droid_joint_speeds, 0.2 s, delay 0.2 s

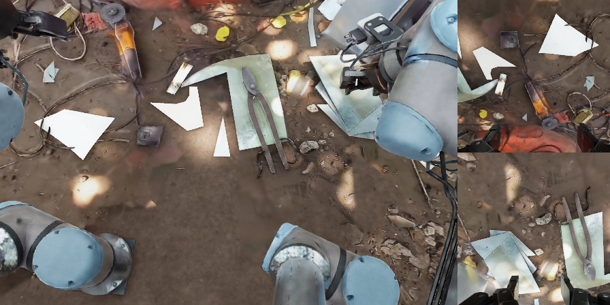R joints 70 -122 118 -104 -82 -19, 379 -264 334, 34 1 -94, -1 100 1, 53. L joints 73 -126 111 -103 -82 -16, 377 364 425, 49 -1 -87, -1 100 -2, 88. Camera -20 -18 897, 38 3 -93, 9 -100 1

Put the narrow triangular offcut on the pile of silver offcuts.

[0.64, 0.52, 0.00, -0.25, -0.12, 0.56, 0.39, 0.00, 0.00, 0.00, 0.00, 0.00, 0.00, 0.00]
